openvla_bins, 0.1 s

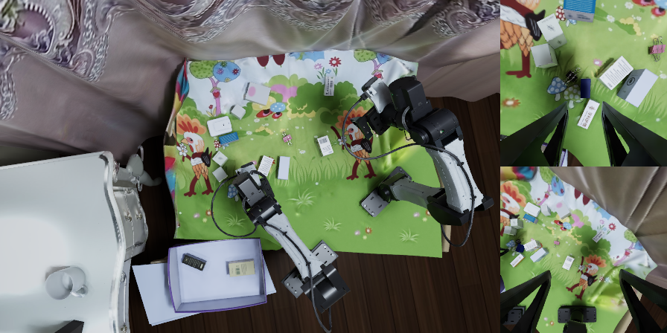R 325 -161 978, -35 -29 89, 72 -69 5, 98. L 10 67 1179, -11 -24 96, 91 -41 0, 49. Camera 1288, 0 -8 -100

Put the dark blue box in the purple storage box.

128 128 128 128 128 128 255 128 128 132 128 128 129 123
